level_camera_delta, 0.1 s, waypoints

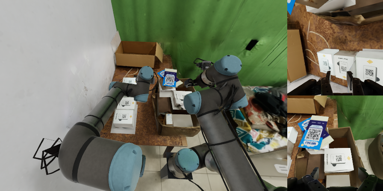R 302 534 488, 1 88 47, 100 2 -6, 87. L -57 657 639, -21 82 54, -15 51 -84, 40. Camera 962, -2 78 62, 100 2 0

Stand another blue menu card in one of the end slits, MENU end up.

L602478449541520485505
